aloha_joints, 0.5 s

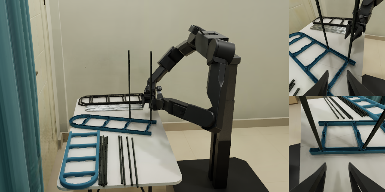R joints -29 57 73 -73 -27 34 -30, 338 -266 86, 30 84 -44, 94 -34 0, 40. L joints 16 -31 -52 106 27 -18 -22, 317 -22 195, 33 -86 -38, -94 -33 -7, 31. Camera 560 1785 917, -10 -93 -34, -99 10 0
[0.275, -0.535, -0.912, 1.846, 0.472, -0.321, -0.380, 0.31, -0.507, 0.996, 1.281, -1.266, -0.477, 0.599, -0.516, 0.40]

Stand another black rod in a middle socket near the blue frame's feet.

[0.479, -0.703, -0.907, 1.706, 0.568, -0.566, -0.690, 0.27, -0.507, 0.996, 1.281, -1.266, -0.477, 0.599, -0.516, 0.40]
